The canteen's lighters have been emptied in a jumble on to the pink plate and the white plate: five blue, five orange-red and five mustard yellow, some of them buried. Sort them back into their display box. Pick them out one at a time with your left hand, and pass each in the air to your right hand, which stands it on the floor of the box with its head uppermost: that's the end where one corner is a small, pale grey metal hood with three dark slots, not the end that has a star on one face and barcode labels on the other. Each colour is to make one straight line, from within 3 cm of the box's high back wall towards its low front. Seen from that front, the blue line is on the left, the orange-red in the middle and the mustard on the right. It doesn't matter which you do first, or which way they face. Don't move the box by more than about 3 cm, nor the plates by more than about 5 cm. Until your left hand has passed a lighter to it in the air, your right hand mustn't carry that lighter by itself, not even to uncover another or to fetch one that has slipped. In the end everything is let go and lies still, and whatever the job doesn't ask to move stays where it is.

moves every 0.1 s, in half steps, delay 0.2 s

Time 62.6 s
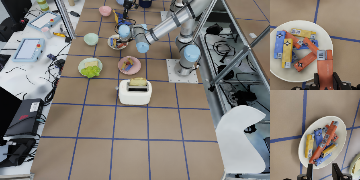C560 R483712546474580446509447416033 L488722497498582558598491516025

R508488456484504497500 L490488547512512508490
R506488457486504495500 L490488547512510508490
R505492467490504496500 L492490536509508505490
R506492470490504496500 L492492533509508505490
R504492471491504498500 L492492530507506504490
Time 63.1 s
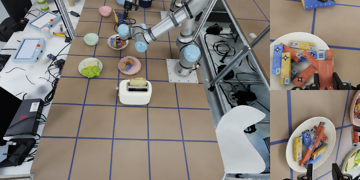C560 R484711539474576441506440420033 L487720504499578563599494510025

R503492473491502498500 L493492529507506504490
R503492473491502498500 L493492529507506504490
R504492474491502498500 L493492526506506505490
R503490476491502498500 L493492526506506505490
R503492476491502498500 L493492523506506505490
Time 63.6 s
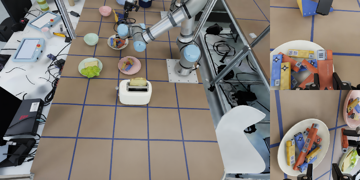C560 R485710535474574438504436423033 L487720509499575566600495506025

R503492479491502498500 L494494522504504504490
R502492480493502499500 L494494519504504504490
R502494483493502499500 L495494517504504504490
R502494483494502500500 L495494517504504504490
R502494486 L495494514504504504490
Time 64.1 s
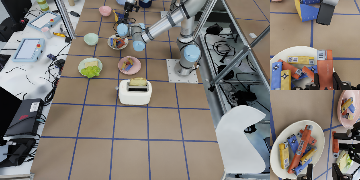C560 R485709532474572435502433425033 L486719512500574568600497504025

R502496486496500499500 L495494514
R502496489 L495494512
R502496489496500499500 L496496510
R501496490 L495496509501502501490
R501496490 L495496509
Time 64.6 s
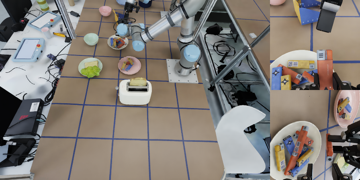C560 R486709530474571434501432427033 L486719514500573569600498502025

R500496492496502499500 L495496509503502503490
R500496492 L496494507
R500496492 L496494507
R502496491 L496494507503502503490
R502496491 L498496509
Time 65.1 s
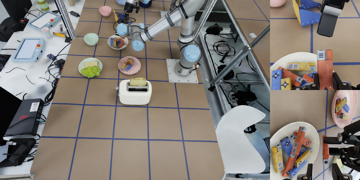C560 R486708529474570433500431428033 L486718516500572570600499501025

R502496491497500500500 L498496509
R500496492 L496496507503502503490
R500496492496500499500 L495496509
R501496493 L496496507
R500496494 L496496504
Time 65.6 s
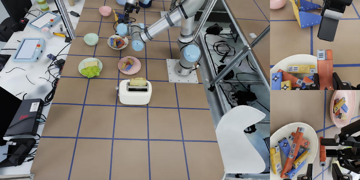C560 R486708528474569432500430429033 L486718517500571570600500501025

R498496496 L497496503
R500496497 L496496502
L497496500
L497496500
L497498500
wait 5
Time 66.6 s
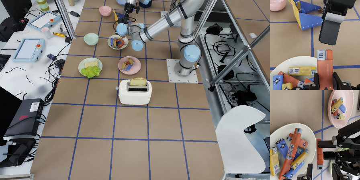C560 R486707527474568432500429429033 L485718517500571571600500500025

R498506496
R500514492497500500500
R499522486
R499530480494500500500
R500534476
R502536474
R503530479499500499491
R503522484500500500491
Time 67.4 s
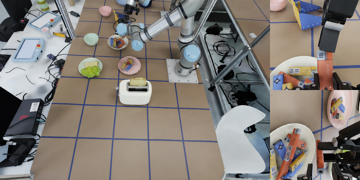C560 R486710525474567430500428431033 L485718517500571571600500500025

R501516490501500499486
R500510494501500499486
R500508497500500500475
R499506499500500500475
R500506500500500500480
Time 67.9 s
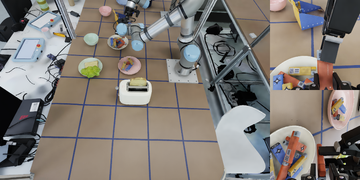C560 R486713523474567430500428431020 L485718517500571571600500500025

R500504500500500500481
R500502500500500500487 L500500500501500499514
R501502501500500500487 L500498500501500499514
R501502501500500500487 L500498500501502499513
L500498500500502500513
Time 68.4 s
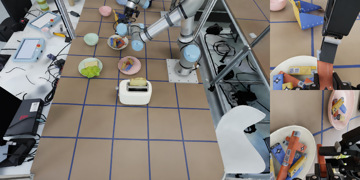C560 R486713523474567430501428431013 L485718517500571571600500500025

L499498501500502500512
hold
hold
hold
hold
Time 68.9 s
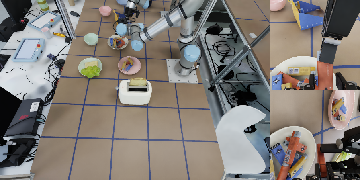C560 R486714523474567430501428431013 L485718517501571571600500500038

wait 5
R500498508 L501500493
R500500518 L501500484
R500500530503500500490 L500500476500502503500
R501502538506498500490 L501500469499504504500
R498502544509498502490 L502500464494512513500
R498502547511496502490 L504500463491520522500
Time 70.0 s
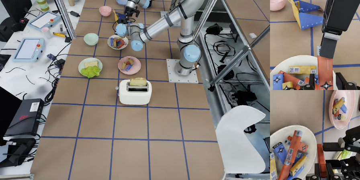C560 R486713525474567430501428431013 L485718516501571571600500499038

R495502550513496504490 L504500463489528527500
R494502548516496503490 L507500463486534530500
R494500548516496503490 L507500463485536532500
R494500548516496503490 L507500463485538532500
R493500550516496503490 L507500463483540533500
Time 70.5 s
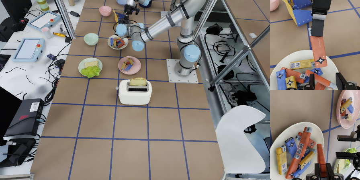C560 R485713532474571434503432426013 L486718510500574567598512486038

R491500549516496506490 L507500463485540535500
R491500549516496506490 L507500463485540532500
R491500549516496506490 L507500463485542532500
R491500549517494505490 L508502461486542530500
R493500550516494503490 L508502461485542529500
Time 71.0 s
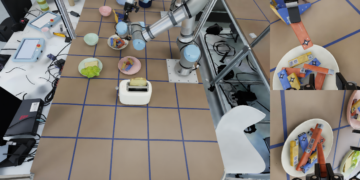C560 R484713539474575439507439421013 L486719505500580561590526465038

R491500549516494503490 L508502461485542529500
R490498550516494503490 L508502461485542529500
R490498550516496503490 L509502463485544529500
R490498550516496503490 L509502463484544526500
R491498549516496503490 L509502463484544526500
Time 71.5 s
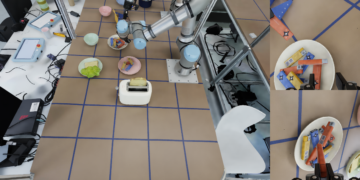C560 R483713547474579445510446417013 L487719499500584554575536444038

R491498549516494503490 L509502463484546526500
R491498549516494503490 L508502464486546525500
R493498550516494503490 L509502463484546523500
R493500550516494503490 L509502463484546523500
R493500550517494502490 L509502463484546523500
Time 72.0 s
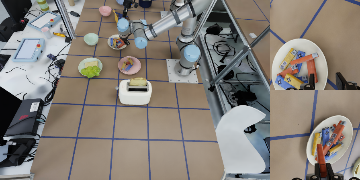C560 R482713554474583451514453413013 L488719494500588547554539426038

R491500549517494502490 L509502463486546522500
R490498550517494502490 L509502463484548521500
R490498550517494502490 L507502463484548521500
R490498550516494503490 L507502463485548519500
R491498549516494503490 L507500463485548519500
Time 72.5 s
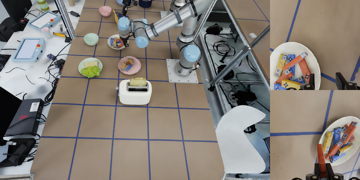C560 R481712562474587458517461410013 L490720488500592539527537411038

R491498549516494503490 L509500463484548518500
R493498550517494502490 L509500463484548518500
R493498550517494502490 L509502463485548516500
R493498550517494502490 L509502463484550515500
R491498549517494502490 L509502463484550515500
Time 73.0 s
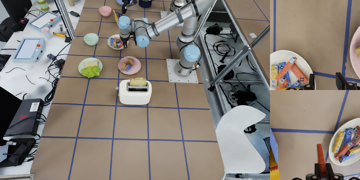C560 R479712569474590464521469407013 L491720483500595531501531405038

R490498550516494501490 L508502461485550514500
R490498550516494501490 L509502463485550514500
R488498549516494501490 L508502464485550514500
R488498549516492501490 L507502463484550512500
R486498549516492501490 L507502463485550511500
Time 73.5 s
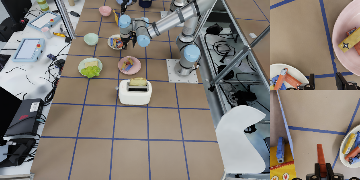C560 R478712576474592470524476406013 L492721478500597524476524406038

R486498549516492501490 L508502461485552511500
R484498548516494501490 L509500463483552509500
R484500548516494501490 L508500464485550508500
R486500536513496501490 L507500471489538506500
R488502535513496501490 L507500474489536506500
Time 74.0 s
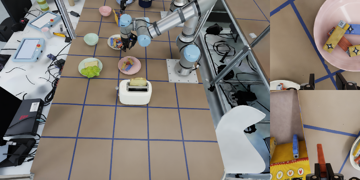C560 R476711583475594477528484405013 L493721472500599516451514414038

R487502532511496499490 L506500476490534505500
R487502529511496499490 L506500476490532505500
R487502529510496498490 L506502476492532503500
R487502526508496500490 L504502477492530503500
R487502526508496500490 L506502478492528503500
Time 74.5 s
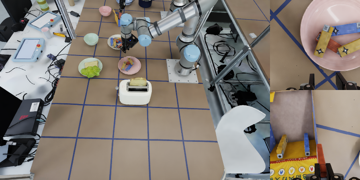C560 R474711588475595482530490405013 L494721468500599510434508425038

R487502523508496500490 L505500480492526503500
R488502522508496500490 L505500483493524502500
R490502520507496498490 L503500484493522502500
R491502519507496498490 L505500486494520500500
R491502516506498500490 L504500487494518500500
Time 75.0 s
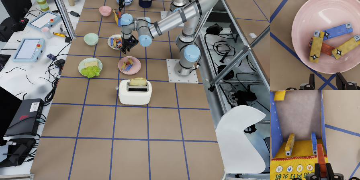C560 R472711591475596486532494405013 L494721465500600506425504434038

R492502515 L504500487494516500500
R494502513506498500490 L504500490494516500500
R493502510 L502500491496514502500
R493502510 L504500493496512502500
R495502509 L504500493497510500500
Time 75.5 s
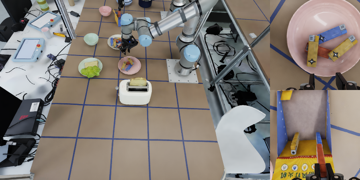C560 R471711593475596488533496406013 L494721464500600504420502441038

R495504509 L504500493497510500500
R495504509503498500490 L503500494497510500500
R495504509 L503500494497510500500
R495502509 L503500494497510500500
R495502509504498498490 L503500494497508500500
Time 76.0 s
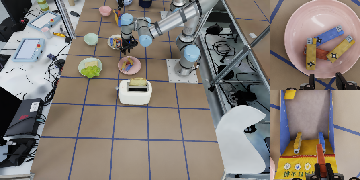C560 R471711595475596489534497406013 L495722463500600502417501445038

R495502509 L503500494497508500500
R495502509 L503500494497508500500
R495502509 L503500494497510500500
R495502509504500498490 L503500494497510500500
R496502507 L503498494497508500500
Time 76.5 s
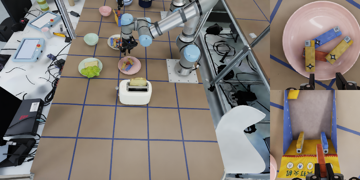C560 R470711596476596490534499406013 L495722462500600501414501448038

R497502506 L503498494499506501500
R499504504 L503498497
hold
hold
hold
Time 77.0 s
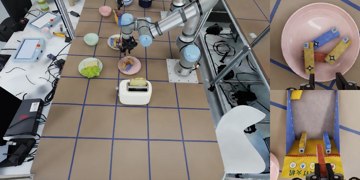C560 R470711597476597491534500406013 L495722461500600500413500451038

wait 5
R499508501 L503510503
R497518503 L506518503
R497528506 L510526504499500499500
R496538507 L514534505496500499500
R496542510 L517540508
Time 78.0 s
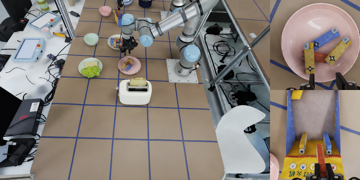C560 R469713597476597491534500406013 L496723461499600500413499451038

R496546510 L519542506
R496548510 L519542506496500499500
R498548509 L519544506
R499548507 L519544506496498499500
R500548506 L519544506
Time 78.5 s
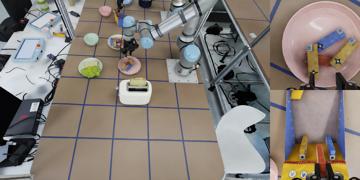C560 R469719598476597491534500406013 L498728462500600498413499451038

R499548504 L519544506496498499500
R500550503 L519544506494500500500
R497550503 L516544506
R496548502 L514544505494500500500
R494544500 L513544504
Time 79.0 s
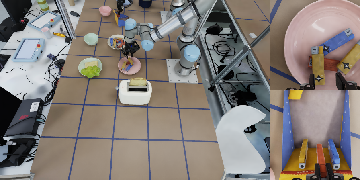C560 R469727598476597491534500406013 L501735463500600496413498451038

R493542499 L510544504
R496534499 L509540502
R496530499 L506536500
R499524499 L503532500
R499522499 L503526500
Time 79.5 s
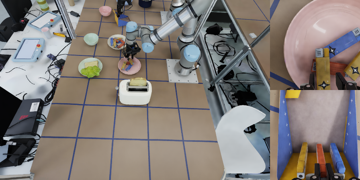C560 R468732598476597491534500406013 L502740463500600494413497451038

R500516500 L501522499
R500510500 L501520499
R501508499500498500514 L501516499
R503508500500498500506 L500512500
R503506500500498500506 L500508500500500497462
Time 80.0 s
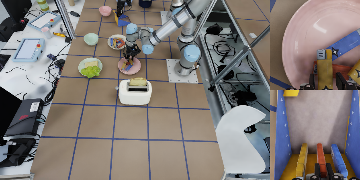C560 R467734598476597491534500406013 L502744463500600494413497451038

R503506500500500500506 L500506500500500497462
R503498500 L500504500499500499462
R501490501
R501480501 L500494500500500500474
R500470500 L500486500500500500475
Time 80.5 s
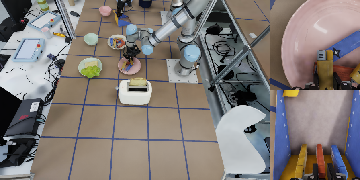C560 R467734598476597491535500406018 L502745463500600494413497451025

R500462500 L500474500500500500475
R499454501 L499464501500500500475
R501452499 L497456506501498501490
R503452497 L496454510501496501490
R507454490497502500516 L494456519506482503490
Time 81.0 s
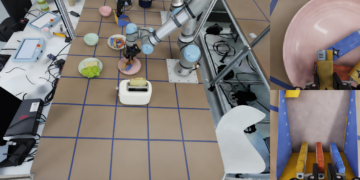C560 R468730598476597491535500406018 L503742463501600494413498451025

R509458484494502500516 L493458526510470501490
R513464477492504500516 L492464533513460501490
R517468469489506501516 L491468537516452501490
R520474466486506501500 L489472542516448501490
R522480463484508499500 L490474544517446499490
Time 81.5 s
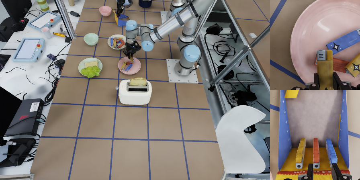C560 R469723596475596489533497406034 L502736467501600499422500438025

R524482462483508501500 L488478546517446499490
R525484460483508501500 L488478546517446499490
R525486460483508501500 L487480547518446498490
R523486459483508501500 L488482549517446496490
R523486459484508499500 L488484549518446495490
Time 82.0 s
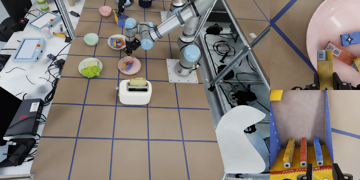C560 R472721591475595482530490405034 L500733473501600507440506420025

R521488459484508499500 L488484549517448493490
R521488459483508498500 L488486549518448492490
R519488458483508498500 L488486549518448492490
R519486458483508498500 L488486549517448491490
R518486457483508498500 L488486549518446489490
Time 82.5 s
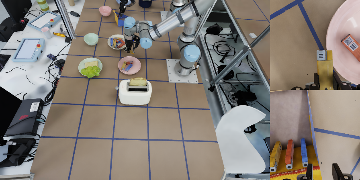C560 R476720584475593474526481405034 L499731481501599517467516407025

R518486457484508499500 L488486549518446489490
R516486455483506501500 L488488549518446486490
R515486457483506501500 L488488549518448486490
R513486455483506498500 L488488549518448486490
R513486455483508498500 L488488549516448485490
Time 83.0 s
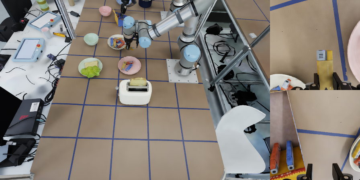C560 R478718578474591468522474406034 L497729487500597525492525403025

R513488455483508498500 L488486549518448484490
R512488454483508498500 L488486549518450484490
R512488454483508498500 L488486549519450482490
R512486454483506498500 L488486549517450481490
R512486454483506498500 L488488549517450481490
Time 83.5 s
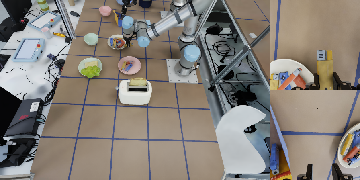C560 R480716571474588461518464408034 L495727495500594535523534409025

R512486454483506498500 L488488549517450478490
R512486457484506497500 L488488549517450478490
R512486457484506497500 L488486549517450478490
R512486457484508497500 L488486549519452476490
R512486454484508497500 L488486549519452476490
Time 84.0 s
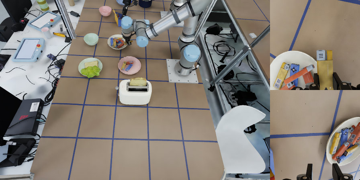C560 R482715564474585454515456411034 L494725502501590543549537421025

R512486454481508497500 L488486549517452475490
R512488454481506497500 L488486549517454475490
R512488454483506495500 L488486549517454472490
R513490455483506495500 L488486549517454472490
R513490455483506495500 L488486549517454472490
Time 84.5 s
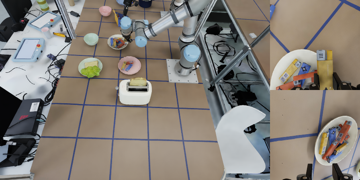C560 R483713557473581448511448415034 L492723509501586551572535440025

R513490455483506495500 L488486549518454471490
R512490457483506495500 L488486549518456471490
R510492466487504496500 L491490537513466477490
R508492467487504496500 L490490534512470478490
R508492470490504496500 L492490533512472478490
